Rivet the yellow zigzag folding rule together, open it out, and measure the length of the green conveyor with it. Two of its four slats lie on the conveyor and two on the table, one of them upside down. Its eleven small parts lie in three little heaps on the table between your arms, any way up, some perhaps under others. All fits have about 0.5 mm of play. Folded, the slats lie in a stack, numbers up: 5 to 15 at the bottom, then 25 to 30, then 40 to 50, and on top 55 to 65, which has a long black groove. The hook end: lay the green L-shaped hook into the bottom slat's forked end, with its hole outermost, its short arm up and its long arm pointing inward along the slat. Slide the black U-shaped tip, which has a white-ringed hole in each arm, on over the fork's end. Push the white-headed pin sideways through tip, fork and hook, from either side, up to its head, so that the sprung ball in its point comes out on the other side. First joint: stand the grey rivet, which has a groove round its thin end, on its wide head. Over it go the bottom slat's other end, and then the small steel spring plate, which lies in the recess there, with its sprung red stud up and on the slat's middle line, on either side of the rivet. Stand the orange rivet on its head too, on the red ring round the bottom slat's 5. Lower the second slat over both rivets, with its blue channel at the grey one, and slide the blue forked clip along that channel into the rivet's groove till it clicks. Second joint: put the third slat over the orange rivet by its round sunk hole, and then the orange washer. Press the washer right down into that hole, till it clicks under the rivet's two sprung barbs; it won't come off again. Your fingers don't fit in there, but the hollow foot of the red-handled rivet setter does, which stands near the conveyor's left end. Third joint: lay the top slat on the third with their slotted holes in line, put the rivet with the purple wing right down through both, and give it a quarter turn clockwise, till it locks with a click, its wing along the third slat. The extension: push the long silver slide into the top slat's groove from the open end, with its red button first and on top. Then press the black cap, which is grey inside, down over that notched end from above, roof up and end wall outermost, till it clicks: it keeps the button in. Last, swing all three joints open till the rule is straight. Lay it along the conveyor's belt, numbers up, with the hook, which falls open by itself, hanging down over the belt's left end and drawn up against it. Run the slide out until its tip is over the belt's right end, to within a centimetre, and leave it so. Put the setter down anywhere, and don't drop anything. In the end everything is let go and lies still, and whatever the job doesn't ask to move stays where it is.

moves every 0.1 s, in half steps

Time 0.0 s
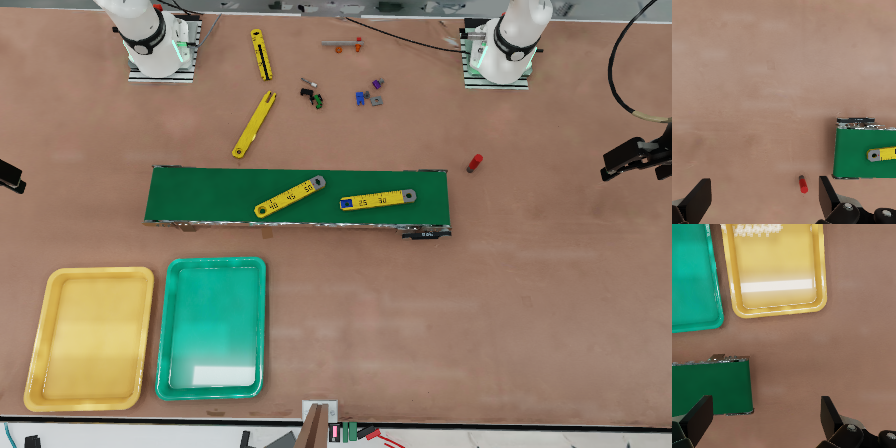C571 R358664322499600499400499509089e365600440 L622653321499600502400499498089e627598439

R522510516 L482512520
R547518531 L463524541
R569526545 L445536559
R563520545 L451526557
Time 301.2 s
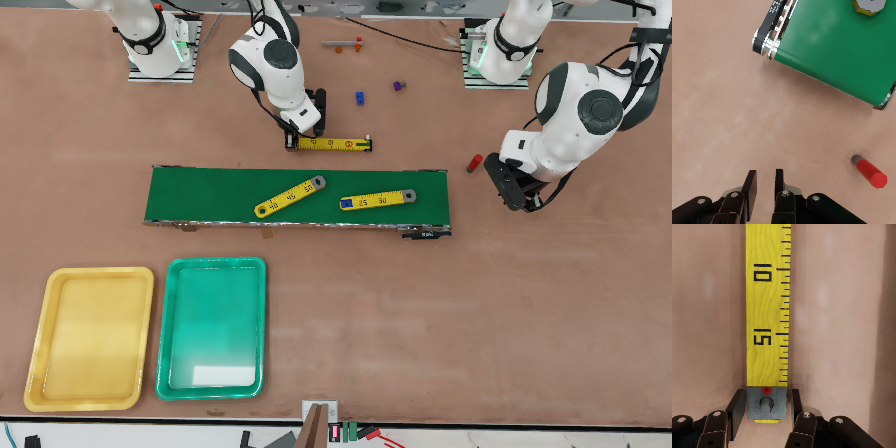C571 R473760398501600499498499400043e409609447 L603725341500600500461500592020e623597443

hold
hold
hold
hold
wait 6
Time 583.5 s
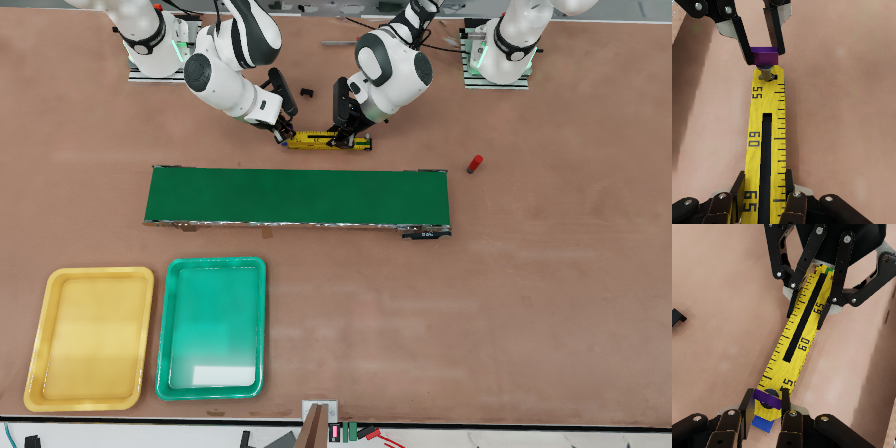C571 R473744399543588519539501408026e394601449 L498756399442582499500501600035e584612442

R496496502 L498516498
R498492500 L498516498
R498492500 L498516498
R498492500 L498516498
R498492500 L498516498
R498492500 L498516498
R498492502 L498516498
R498492502 L498516498
R498494502 L498516498
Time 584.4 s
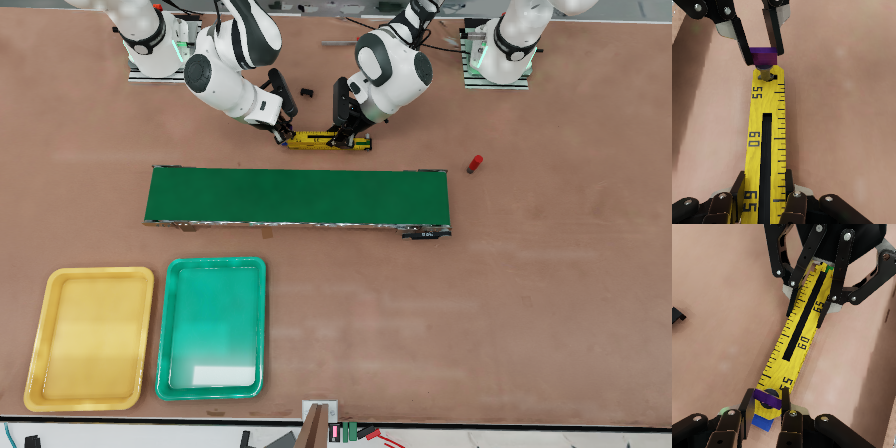C571 R472745398543588519539501408026e394601449 L498756399442582499500501600035e584612442

R498494504 L498516498
R498494504 L498516498
R500494506 L498516498
R500494506 L498516498
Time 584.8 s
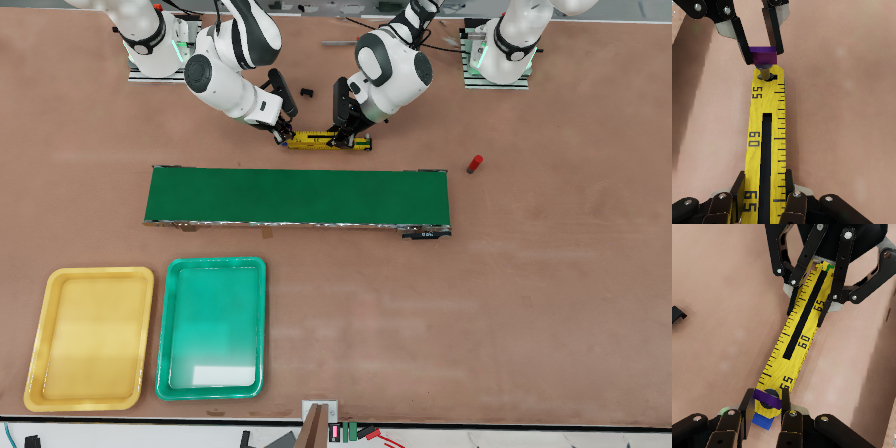C571 R472745398542589519539502408026e394601449 L498756399442582499500501600035e584612442

R500494504 L498516498
R500494504 L498516498
R500494502 L498516498
R500494502 L498516498
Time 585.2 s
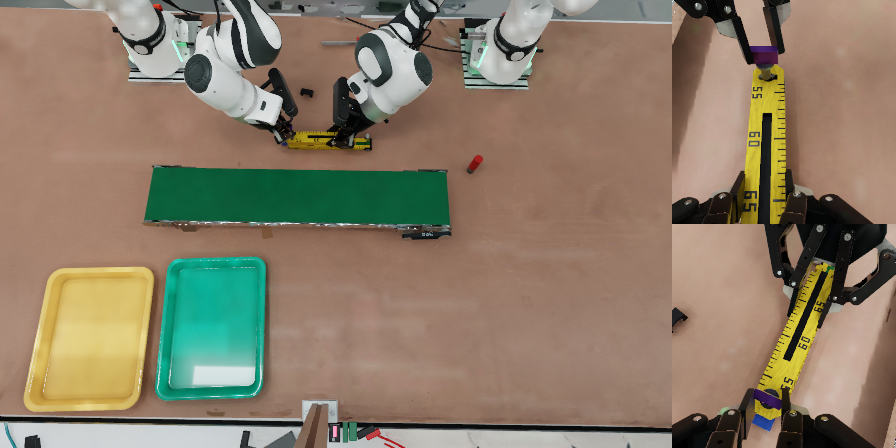C571 R472744398542588520539502408026e394601449 L498756399442582499500501600035e584612442

R498496502 L498516498
R498498502 L498516498
R496500502 L498516498
R496502502 L498516498
R496502504 L498516498
R496502504 L498516498
R496502504 L498516498
R496502504 L498516498
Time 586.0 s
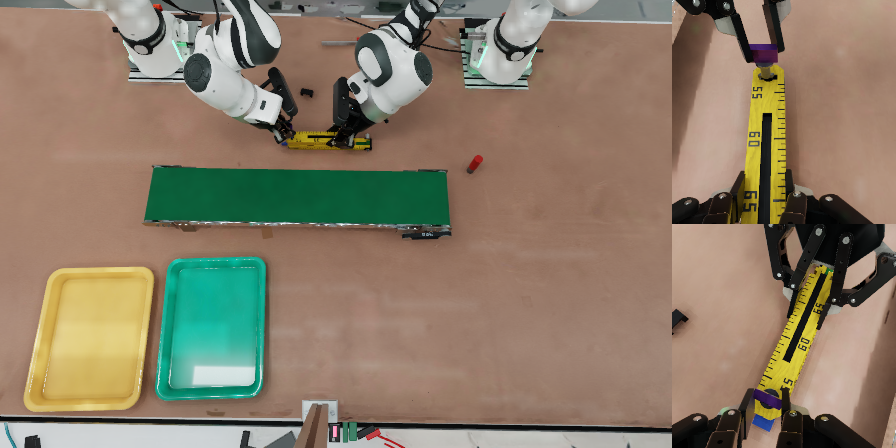C571 R472744398543588520539502408026e394601450 L498756399442582499500501600035e584612442

L498516498
L498516498
L498516498
L498516498
L498516498
L498516498
L498516498
L498516498
L498516498
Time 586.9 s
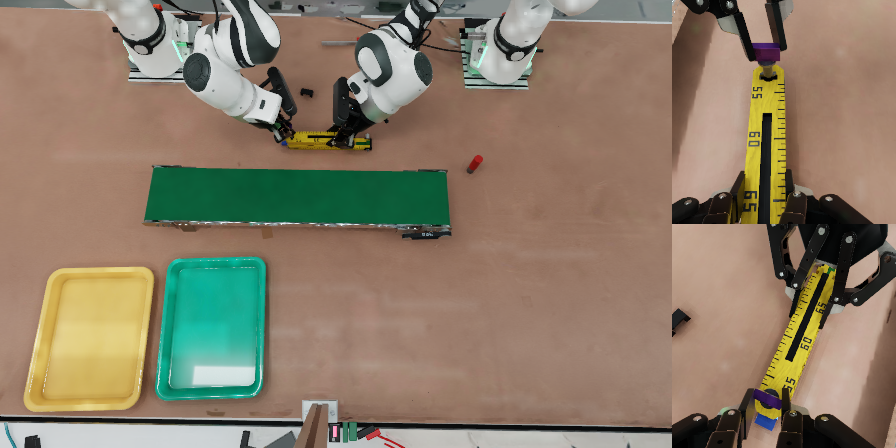C571 R472744399542588520539502408026e393601450 L498756399442582499500501600035e584612442

R502502498 L498516498
R502504498 L498516498
R502504498 L498516498
R502504498 L498516498
R502504498 L498516498
R502504498 L498516498
R502504498 L498516498
R502504498 L498516498
R502504498 L498516498
R502504498 L498516498
R502504498 L498516498
L498516498
L498516498
L498516498
L498516498
L498516498
L498516498
L498516498
L498516498
L498516498
L498516498
L498516498
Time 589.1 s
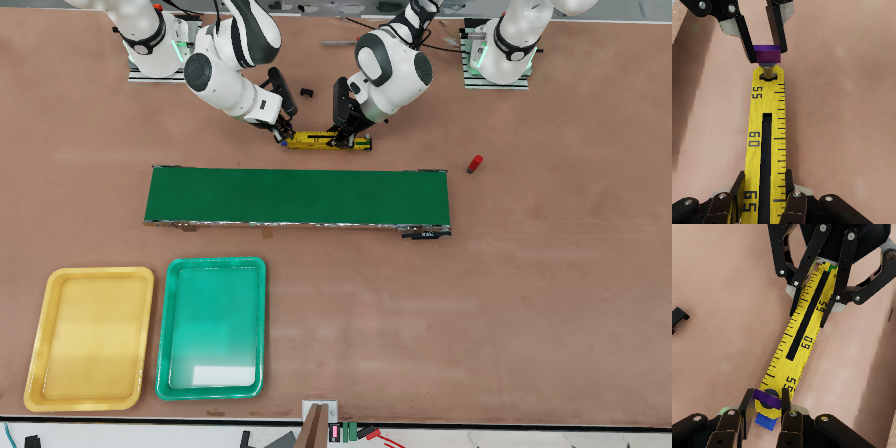C571 R472744399542589520539502408026e394601450 L498756399442582499500501600035e584612442

R504498498 L498516498
R504498498 L498516498
R504498498 L498516498
R504498498 L498516498
R504498498 L498516498
R504498498 L498516498
R502498498 L498516498
L498516498
L498516498
L498516498
L498516498
L498516498
R500504500 L498516498
R500510500 L498516498
R500510500 L498516498
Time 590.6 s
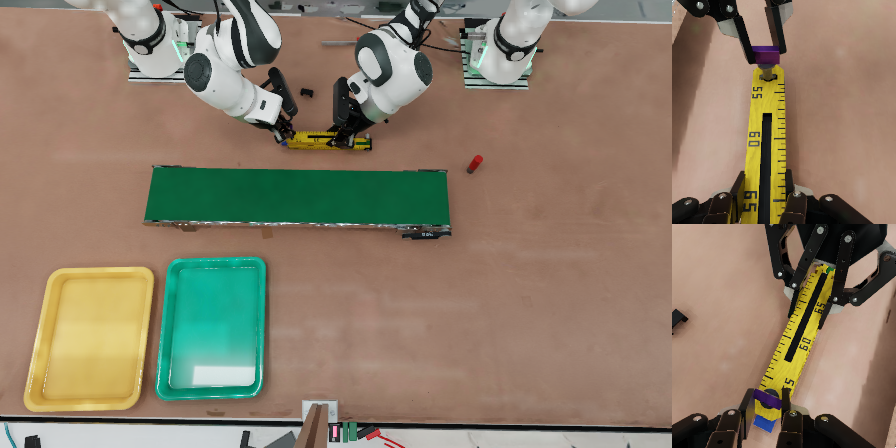C571 R472745399543588520538502408026e394601449 L498756399442582499500501600035e584612442

R500508498 L498516498
R500506498 L498516498
R500504498 L498516498
R500504498 L498516498
R500504498 L498516498
R500504498 L498516498
R500504498 L498516498
R500504500 L498516498
R498504500 L498516498
R498504500 L498516498
R498492500 L498516498
R496480500 L498516498
R496480500 L498516498
R496480500 L498516498
R494486502 L498516498
R494494502 L498516498
R494494502 L498516498
R494494502 L498516498
R494494502 L498516498
R494494504 L498516498
R494494504 L498516498
R494494504 L498516498
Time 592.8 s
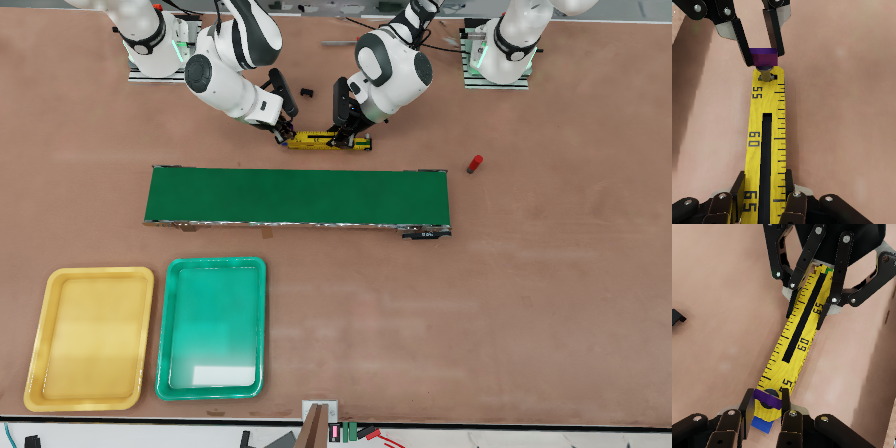C571 R473745398543588519539501408026e394601449 L498756399442582499500501600035e584612442

R494494504 L498516498
R494494504 L498516498
R496494504 L498516498
R496494504 L498516498
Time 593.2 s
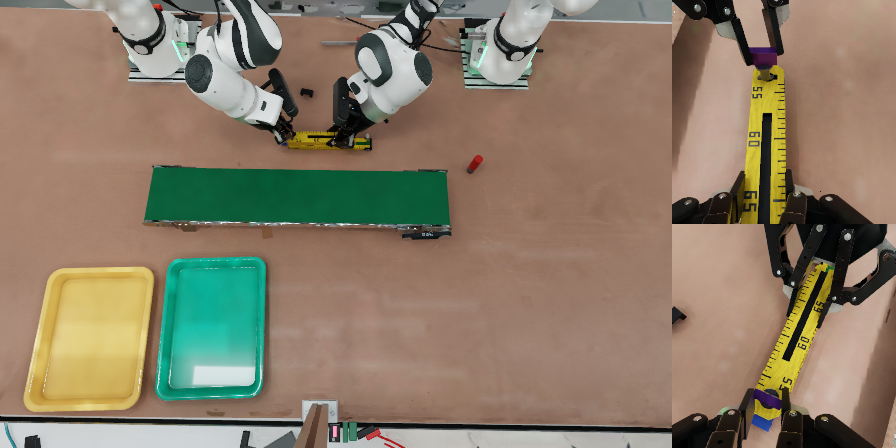C571 R472745398542589519539502408026e394601449 L498756399442582499500501600035e584612442

R496494506 L498516498
R496494506 L498516498
R496494506 L498516498
R496496504 L498516498
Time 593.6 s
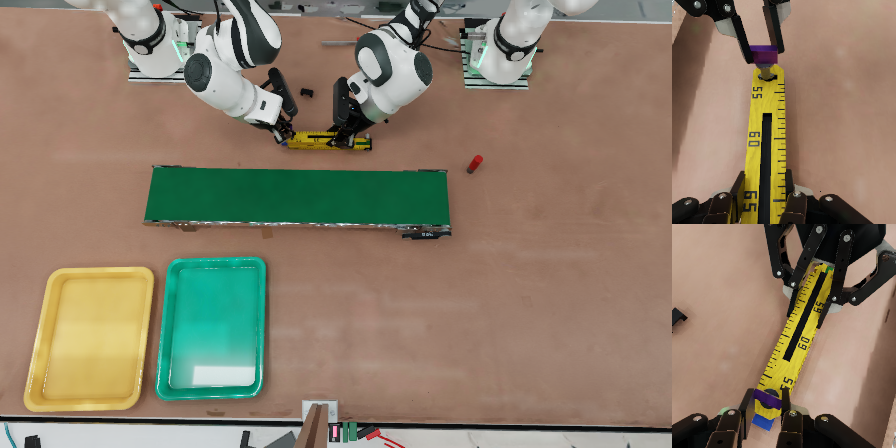C571 R472744398542588519539502408026e394601449 L498756399442582499500501600035e584612442

R498498504 L498516498
L498516498
L498516498
L498516498
L498516498
L498516498
L498516498
R504504498 L498516498
R504504498 L498516498
R504504498 L498516498
R504504498 L498516498
R504504498 L498516498
R504504498 L498516498
R504504498 L498516498
R504504498 L498516498
R504504498 L498516498
R504504498 L498516498
R504504498 L498516498
R504504498 L498516498
R504504498 L498516498
R504504496 L498516498
R502504496 L498516498
R502502496 L498516498
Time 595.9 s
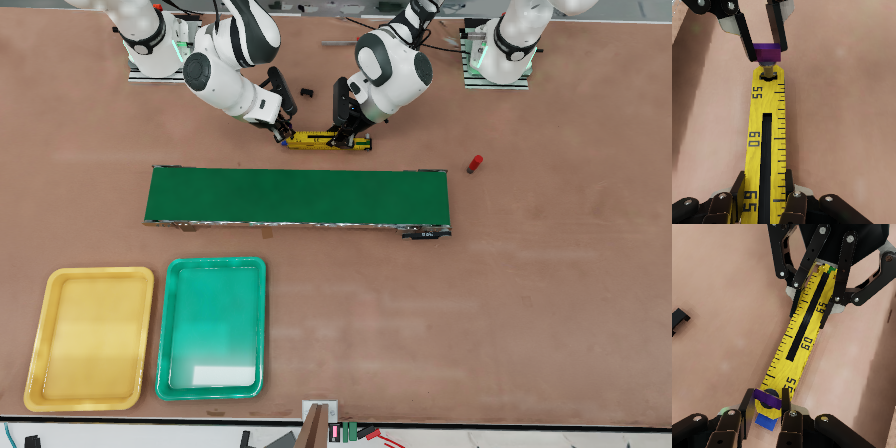C571 R472744399542588520539502408026e393601450 L498756399442582499500501600035e584612442

R502502496 L498516498
L498516498
L498516498
L498516498
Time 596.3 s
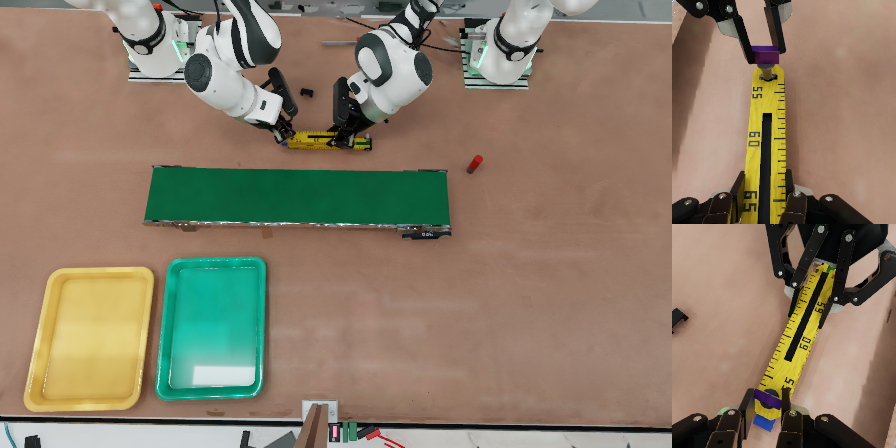C571 R472745399542589520539502408026e394601449 L498756399442582499500501600035e584612442

L498516498
L498516498
R500504500 L498516498
R500508500 L498516498
R500508500 L498516498
R500506500 L498516498
R502504498 L498516498
L498516498
L498516498
L498516498
L498516498
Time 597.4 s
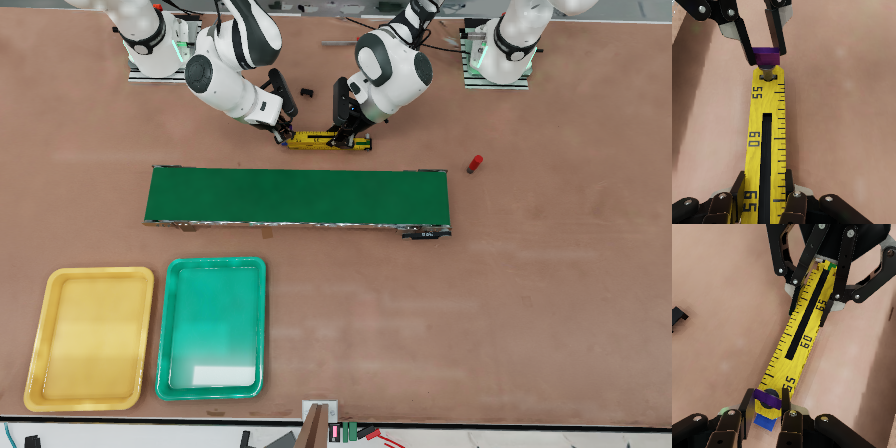C571 R472745399542589520538503408026e394601449 L498756399442582499500501600035e584612442

L498516498
L498516498
L498516498
R502490500 L498516498
R502480500 L498516498
R502480500 L498516498
R502480500 L498516498
R502486500 L498516498
R502492500 L498516498
R500492500 L498516498
R500492500 L498516498
R500492500 L498516498
R500492500 L498516498
R500492500 L498516498
R500492500 L498516498
R500492500 L498516498
R500492500 L498516498
R500494502 L498516498
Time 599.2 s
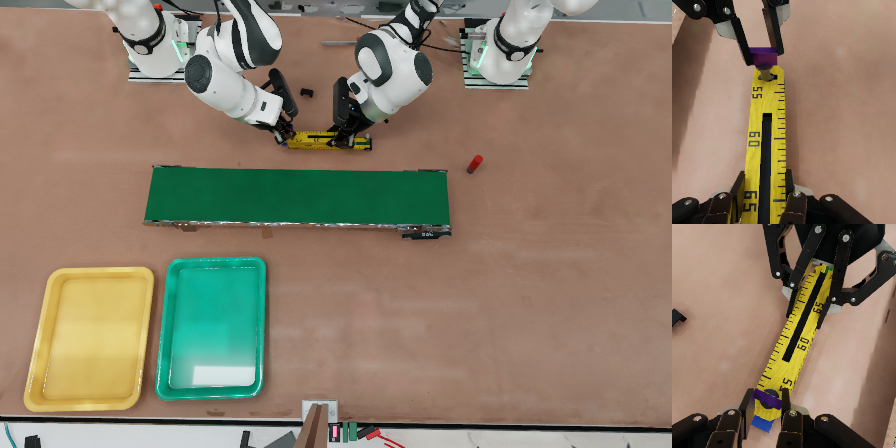C571 R473744398543588520538502408026e394601449 L498756399442582499500501600035e584612442

R496498504 L498516498
R494500506 L498516498
R492502506 L498516498
R492502506 L498516498
R492502506 L498516498
R492502506 L498516498
R494502506 L498516498
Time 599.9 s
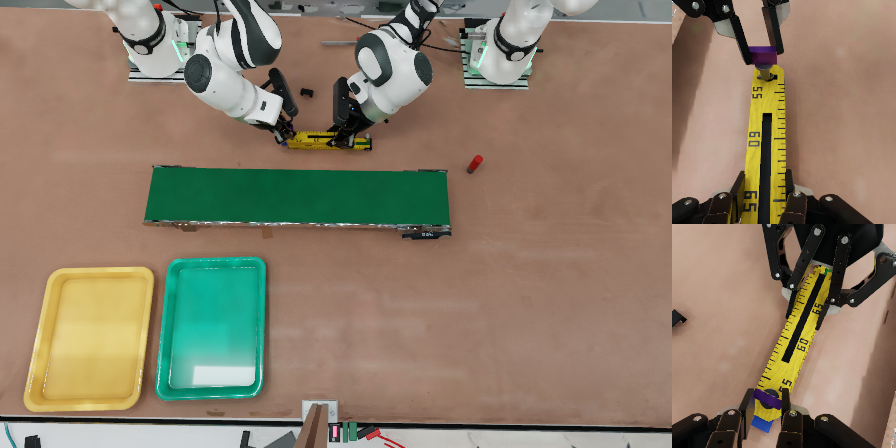C571 R473744398543588520538502408026e394601449 L498756399442582499500501600035e584612442

R494500504 L498516498
R496500504 L498516498
R498498502 L498516498
L498516498
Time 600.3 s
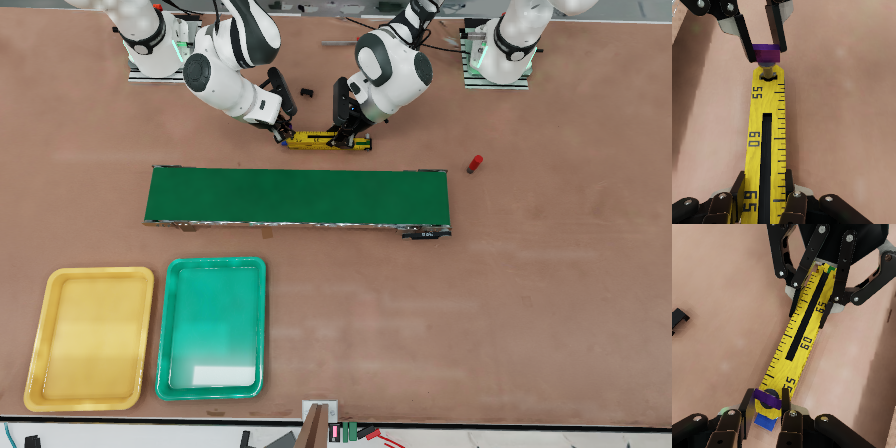C571 R472744399543588520539502408026e394601450 L498756399442582499500501600035e584612442

L498516498
L498516498
L498516498
L498516498
R502502498 L498516498
R504504498 L498516498
R504504498 L498516498
R504504498 L498516498
R502504496 L498516498
R502504496 L498516498
R502504496 L498516498
R502504496 L498516498
R502504496 L498516498
R502504498 L498516498
R502504498 L498516498
R502504498 L498516498
R502504498 L498516498
R502504498 L498516498
R502504498 L498516498
R502504498 L498516498
R502504498 L498516498
R504502498 L498516498
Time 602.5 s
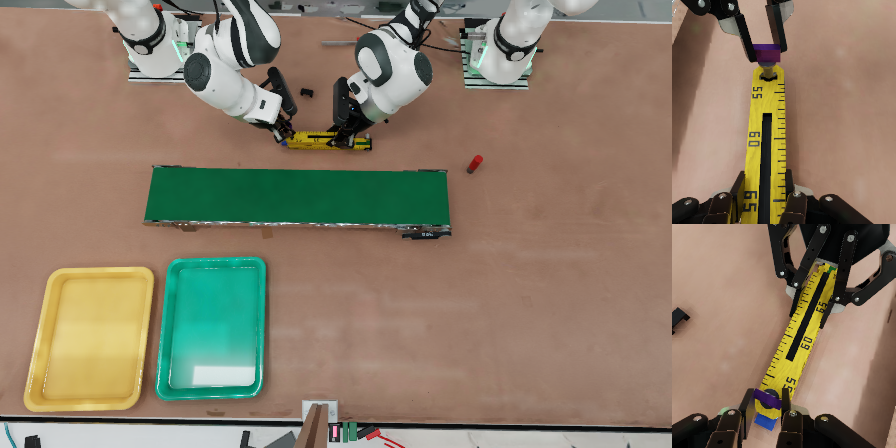C571 R472744399542588520539502408026e394601450 L498756399442582499500501600035e584612442

R504502498 L498516498
R504500498 L498516498
R506498498 L498516498
R504498498 L498516498
R504498498 L498516498
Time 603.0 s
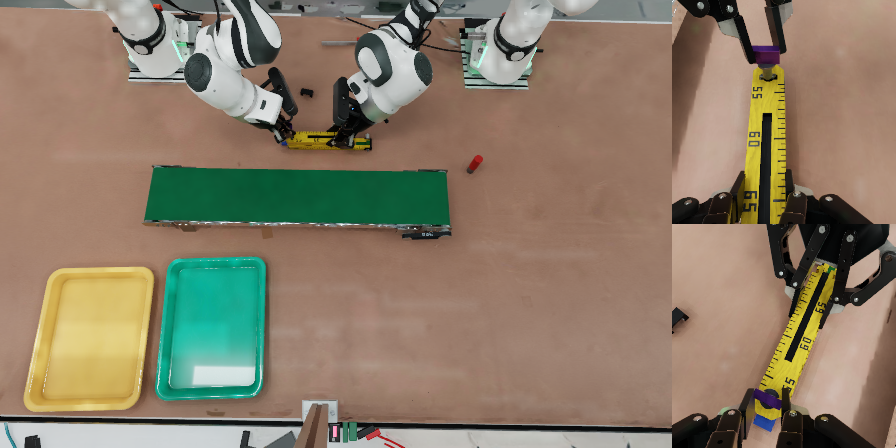C571 R472744399542588520539502408026e394601449 L498756399442582499500501600035e584612442

L498516498
L498516498
L498516498
L498516498
L498516498
L498516498
L498516498
L498516498
L498516498
L498516498
L498516498
L498516498
L498516498
L498516498
L498516498
L498516498
L498516498
L498516498
L498516498
L498516498
L498516498
L498516498
L498516498
L498516498
L498516498
L498516498
L498516498
L498516498
L498516498
L498516498
L498516498
R498504500 L498516498
R498508500 L498516498
R498508500 L498516498
R498508500 L498516498
R500508500 L498516498
R500506500 L498516498
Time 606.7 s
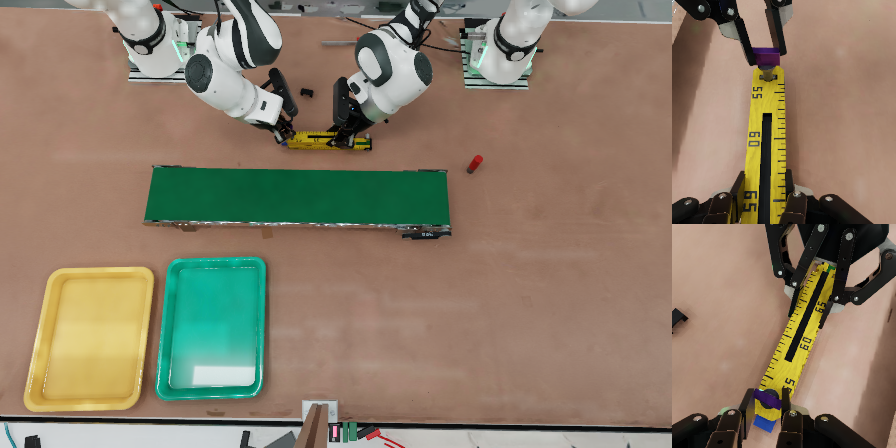C571 R472745399542588520538502408026e394601449 L498756399442582499500501600035e584612442

R500504498 L498516498
R500504498 L498516498
R500504498 L498516498
R500504498 L498516498
R500504498 L498516498
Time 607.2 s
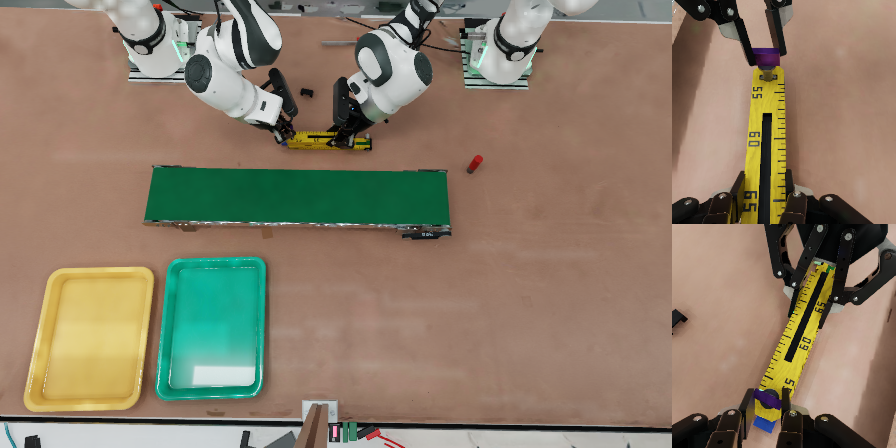C571 R472745399543588520538502408026e394601449 L498756399442582499500501600035e584612442

R500504498 L498516498
R500504498 L498516498
R500504498 L498516498
R500504498 L498516498
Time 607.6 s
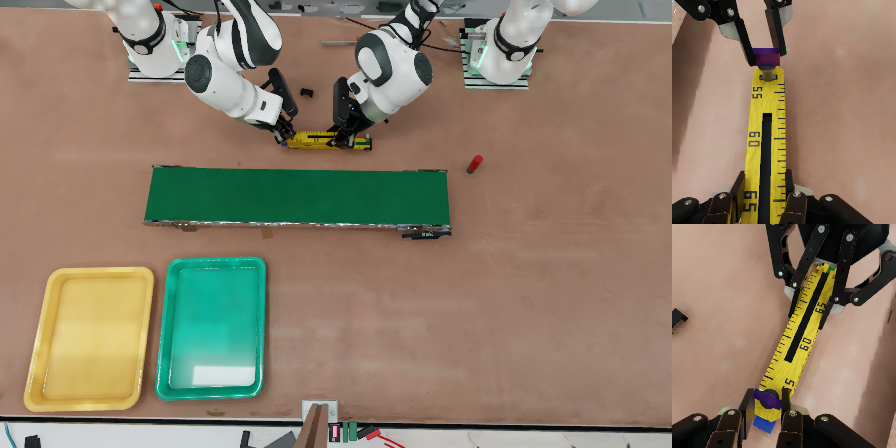C571 R473745399543588520539502408026e394601449 L498756399442582499500501600035e584612442

R498492500 L498516498
R496480500 L498516498
R496480500 L498516498
R496480500 L498516498
R496486500 L498516498
R496494502 L498516498
R494494502 L498516498
R494494502 L498516498
R494494502 L498516498
R494494502 L498516498
R494494502 L498516498
R494494502 L498516498
R494494502 L498516498
R494494502 L498516498
R494494502 L498516498
R496494502 L498516498
R496494502 L498516498
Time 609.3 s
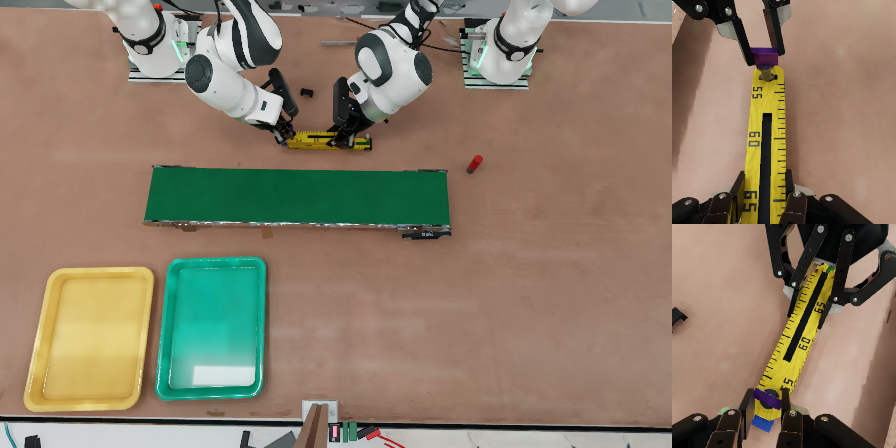C571 R473745398542588520539502408026e394601449 L498756399442582499500501600035e584612442

R496494504 L498516498
R498494504 L498516498
R498496504 L498516498
R496498504 L498516498
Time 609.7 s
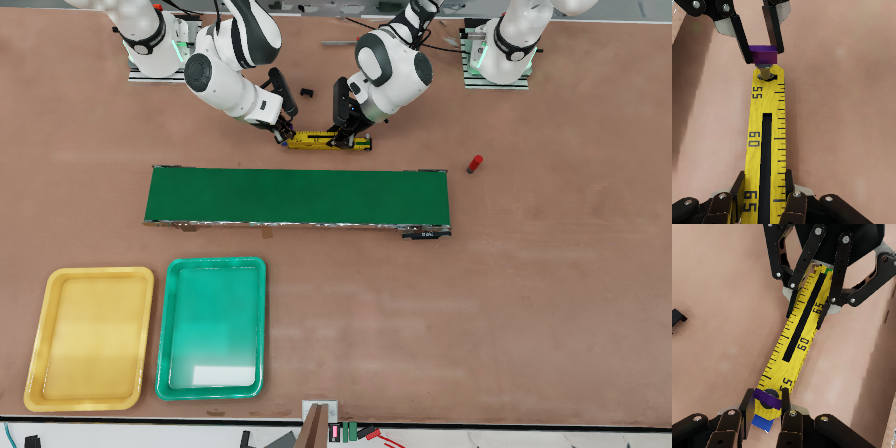C571 R473744398543588519539502408026e394601449 L498756399442582499500501600035e584612442

R496498504 L498516498
R498500504 L498516498
L498516498
L498516498
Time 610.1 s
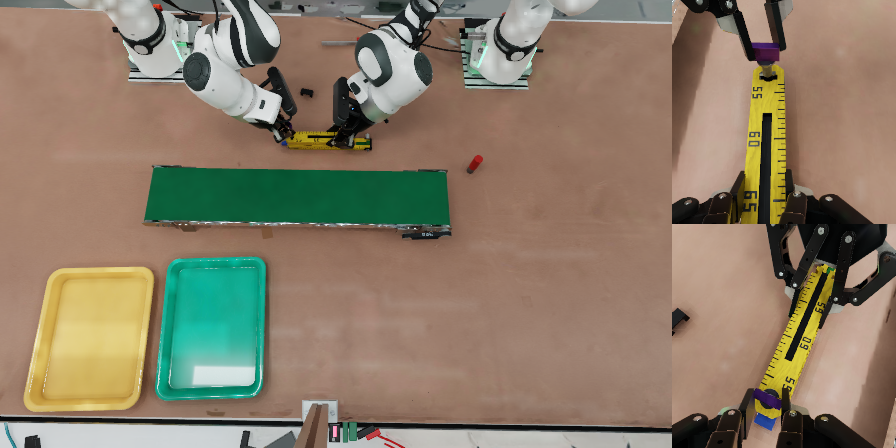C571 R472744399542588520539502408026e393601450 L498756399442582499500501600035e584612442

L498516498
L498516498
R502502500 L498516498
R504504500 L498516498
R504504500 L498516498
R504504500 L498516498
R504504500 L498516498
R504504500 L498516498
R504504500 L498516498
R504504500 L498516498
R504504500 L498516498
R502504498 L498516498
R502504498 L498516498
R502504498 L498516498
R502504498 L498516498
R502504498 L498516498
R502504498 L498516498
R502504498 L498516498
R502504498 L498516498
R502504498 L498516498
R504502498 L498516498
R504500496 L498516498
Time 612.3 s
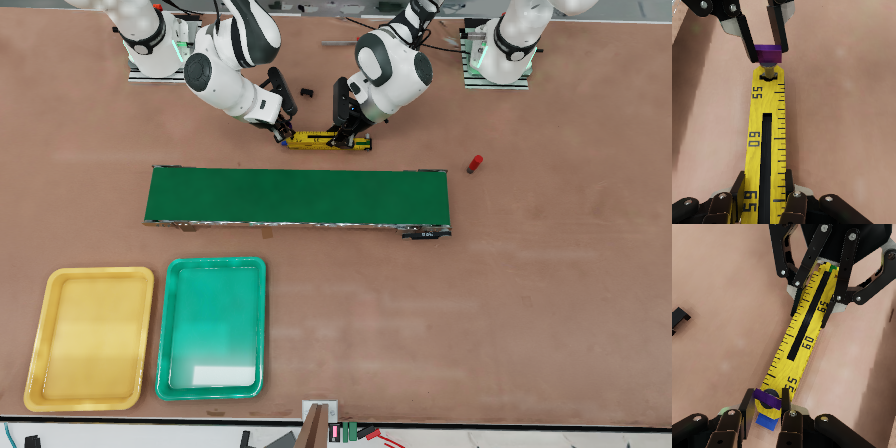C571 R472744399542589520539502408026e394601450 L498756399442582499500501600035e584612442

R504500496 L498516498
R504498496 L498516498
R504500496 L498516498
R504500498 L498516498
L498516498
L498516498
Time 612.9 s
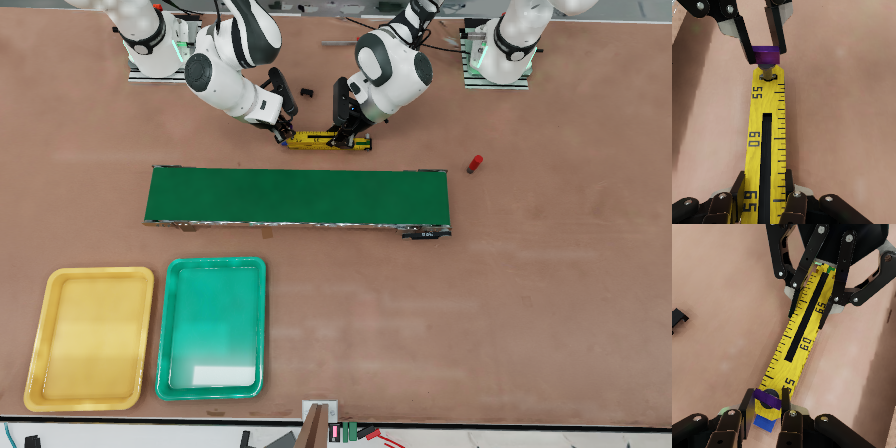C571 R472744399542588520539502408026e394601449 L498756399442582499500501600035e584612442

L498516498
L498516498
L498516498
R500504500 L498516498
R500508500 L498516498
R500508500 L498516498
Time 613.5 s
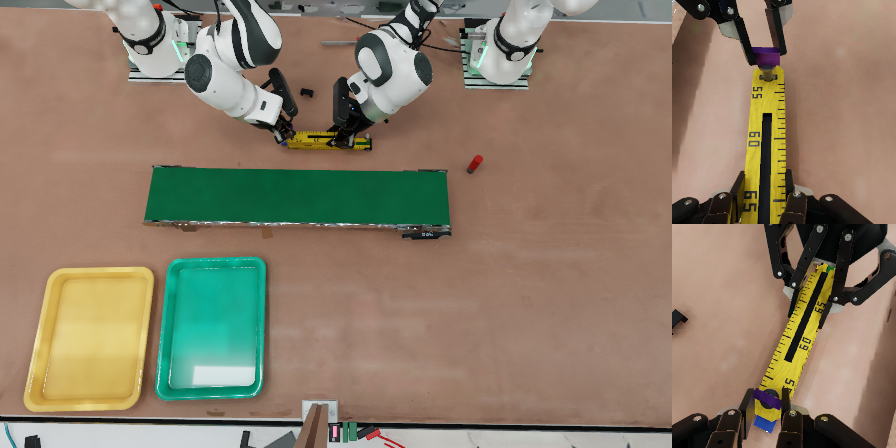C571 R473745399543588520538502407026e394601449 L498756399442582499500501600035e584612442

R500506500 L498516498
R500504498 L498516498
R498504498 L498516498
R498504498 L498516498
R498504500 L498516498
R498504500 L498516498
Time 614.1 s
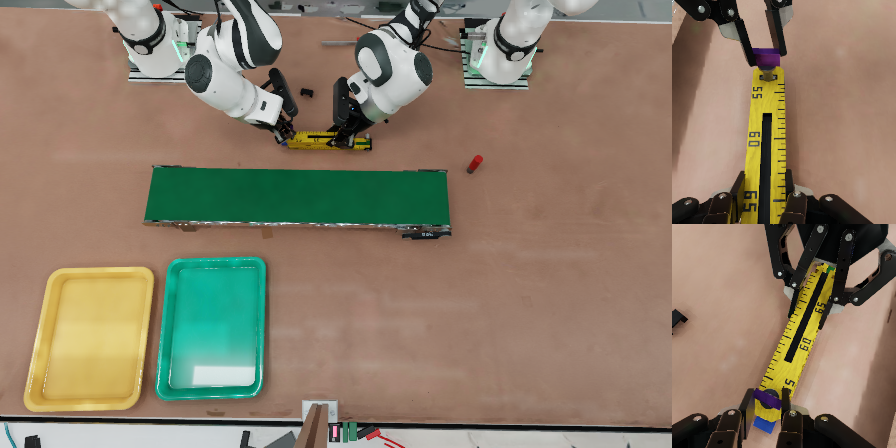C571 R473745399543588520538502408026e394601449 L498756399442582499500501600035e584612442

R498504498 L498516498
R498504500 L498516498
R498504498 L498516498
R498504498 L498516498
R498504498 L498516498
R498504498 L498516498
R498504498 L498516498
R498504500 L498516498
R498492500 L498516498
R496480500 L498516498
R496480500 L498516498
R496480500 L498516498
R496486500 L498516498
R496492500 L498516498
R496492500 L498516498
R496492500 L498516498
R496492502 L498516498
R496492502 L498516498
R496492502 L498516498
R496492502 L498516498
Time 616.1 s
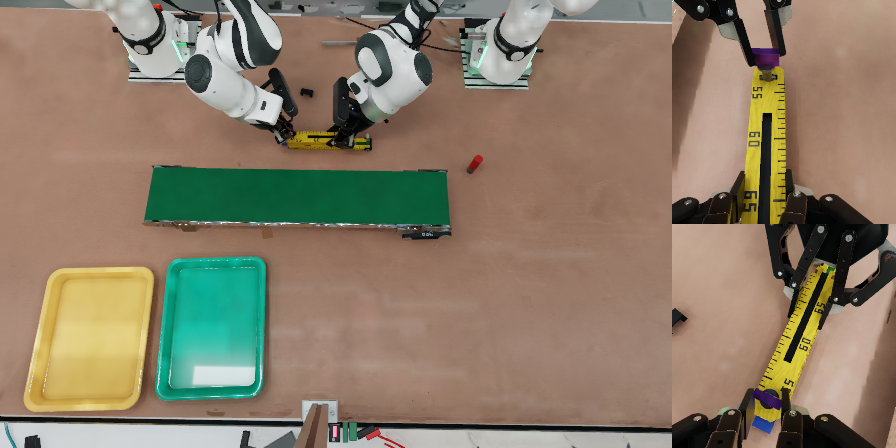C571 R473745399543588520539502408026e394601449 L498756399442582499500501600035e584612442

R496492502 L498516498
R496492502 L498516498
R496492502 L498516498
R498492502 L498516498
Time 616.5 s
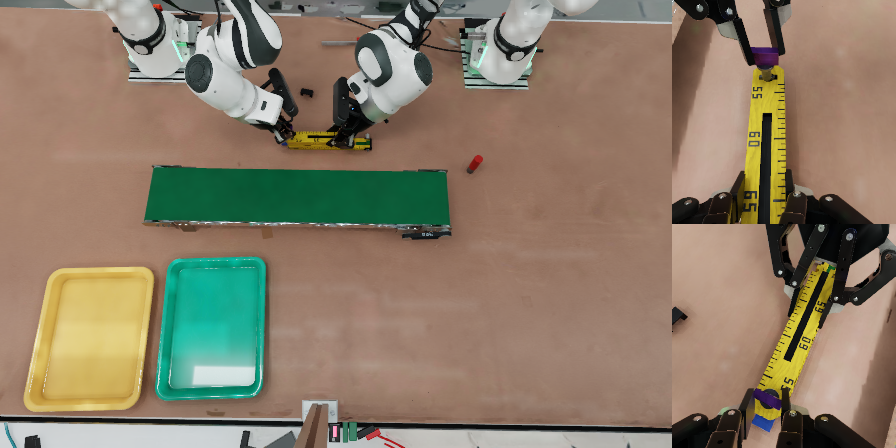C571 R472745398542589519539502408026e394601449 L498756399442582499500501600035e584612442

R498494502 L498516498
R498494504 L498516498
R496498504 L498516498
R496500506 L498516498
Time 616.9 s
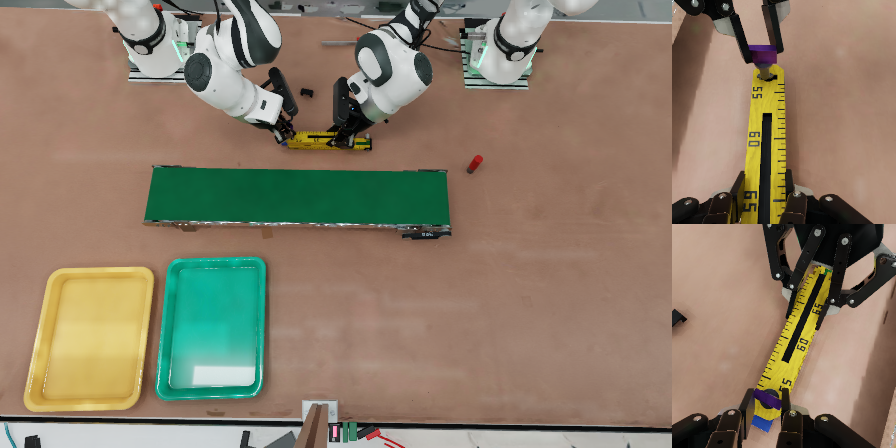C571 R473744398543588519539501408026e394601449 L498756399442582499500501600035e584612442

R496500506 L498516498
R496500504 L498516498
R498500504 L498516498
L498516498
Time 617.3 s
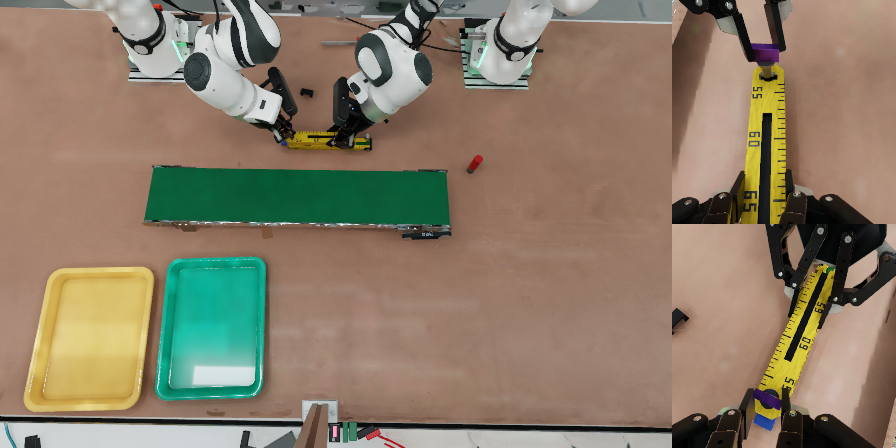C571 R472744399542588520539502408026e393601450 L498756399442582499500501600035e584612442

L498516498
L498516498
L498516498
R502502500 L498516498
R502504500 L498516498
R502504500 L498516498
R502504500 L498516498
R502504500 L498516498
R502504500 L498516498
R502504500 L498516498
R502504498 L498516498
R502504498 L498516498
R502504498 L498516498
R502504498 L498516498
R502504498 L498516498
R502504498 L498516498
R502504498 L498516498
R502504498 L498516498
R502504498 L498516498
R502504498 L498516498
R502504498 L498516498
R502502498 L498516498
R504502498 L498516498
R504500498 L498516498
R504500498 L498516498
R504500498 L498516498
R504500498 L498516498
R504500498 L498516498
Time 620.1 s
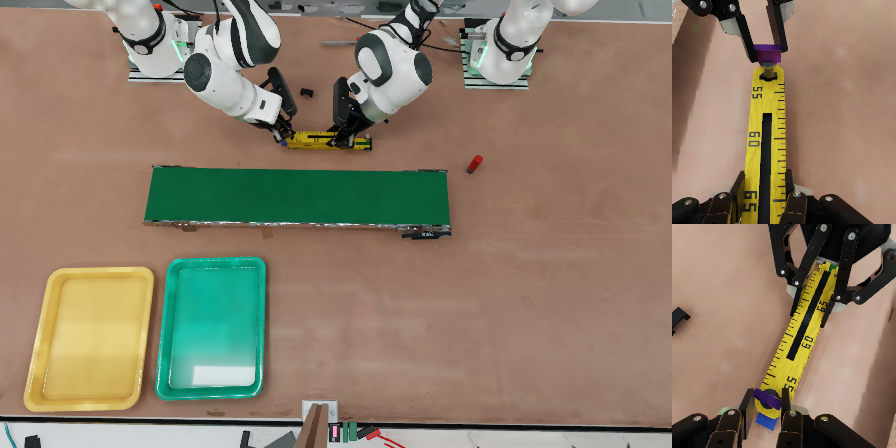C571 R472744399542589520539502408026e394601450 L498756399442581499500501600035e584612442

R504500498 L498516498
R504500498 L498516498
L498516498
L498516498
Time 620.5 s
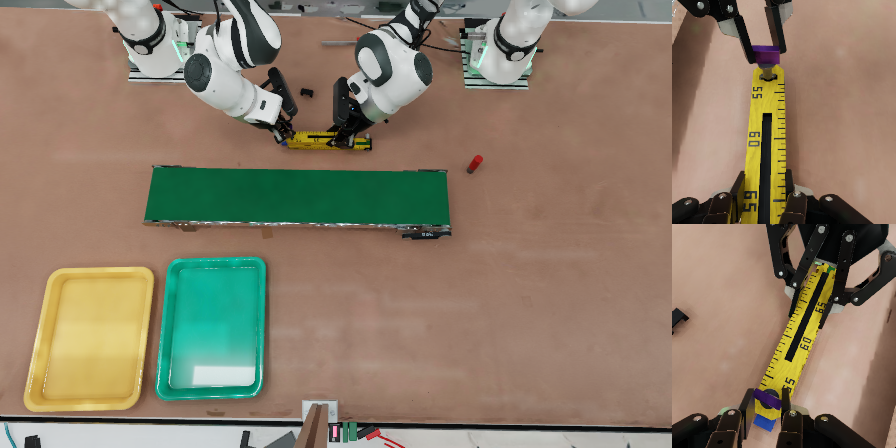C571 R472744399542588520539502408026e394601449 L498756399442581499500501600035e584612442

L498516498
L498516498
L498516498
R500502500 L498516498
R500508500 L498516498
R500508500 L498516498
R500506500 L498516498
R500504498 L498516498
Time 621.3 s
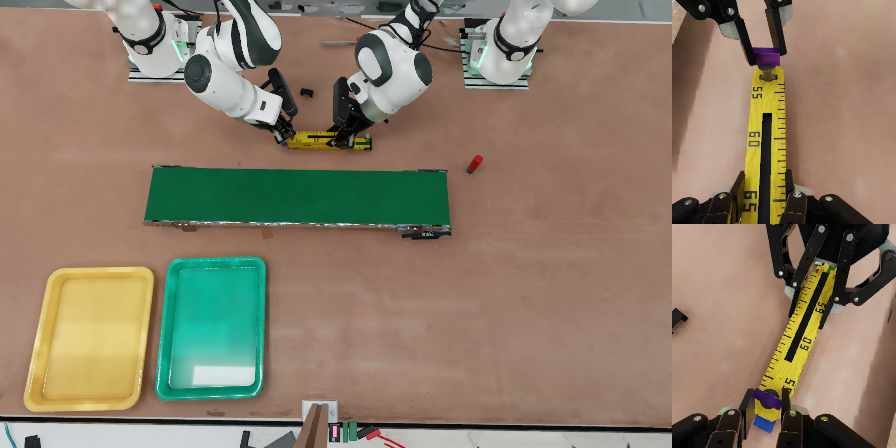C571 R473745399543588520539502408026e394601449 L498756399442581499500501600035e584612442

R500504498 L498516498
R500504500 L498516498
R500504500 L498516498
R498504500 L498516498
R498504500 L498516498
R498492500 L498516498
R496480500 L498516498
R496480500 L498516498
R496480502 L498516498
R494486502 L498516498
R494494502 L498516498
R494494502 L498516498
R494494502 L498516498
R494494502 L498516498
R494494502 L498516498
R494494502 L498516498
R494494502 L498516498
R494494502 L498516498
R494494502 L498516498
R494494502 L498516498
R494494502 L498516498
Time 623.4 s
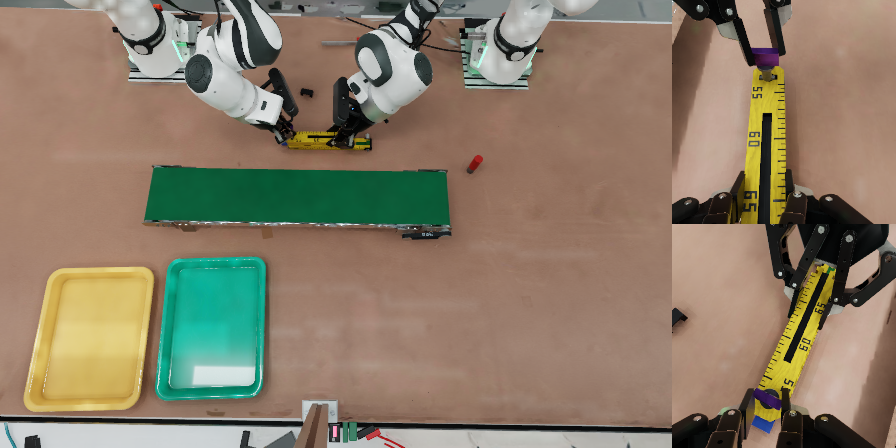C571 R473745399542588520539502408026e394601449 L498756399442581499500501600035e584612442

R496494502 L498516498
R496494502 L498516498
R496494502 L498516498
R496494502 L498516498
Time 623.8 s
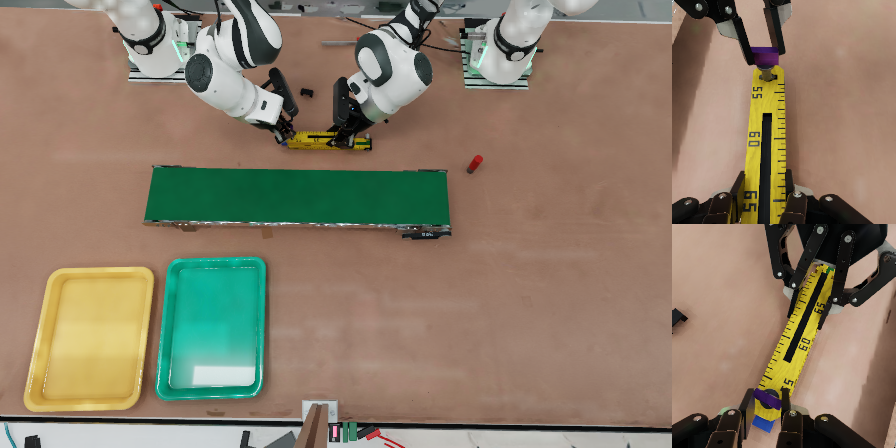C571 R473744399542588520539502408026e394601449 L498756399442581499500501600035e584612442

R496496504 L498516498
R496498502 L498516498
L498516498
L498516498
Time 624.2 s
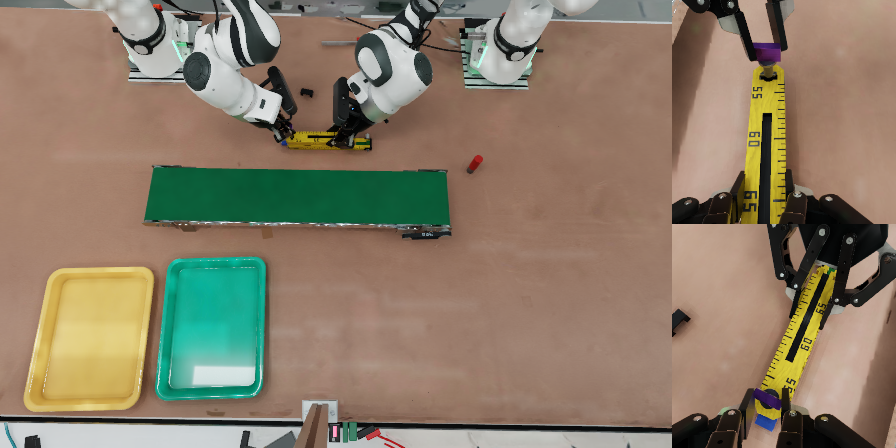C571 R472744399543588520539502408026e393601450 L498756399442581499500501600035e584612442

L498516498
L498516498
L498516498
R500502500500496500490 L498516498
L498516498
R500502500502492498490 L498516498
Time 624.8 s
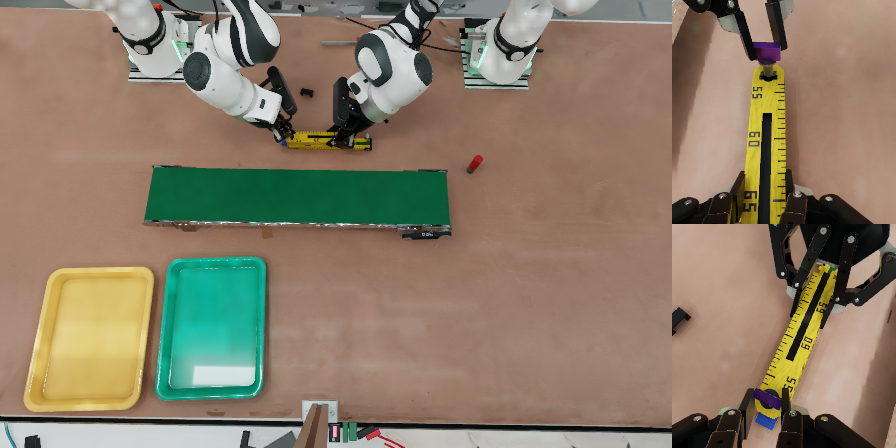C571 R472744399542589520539502408026e393601450 L498756399442581499500501600035e584612442

R502502500504492498490 L498516498
R502502498504492498490 L498516498
R504502496502492498490 L498516498
R506500496500494498490 L498516498
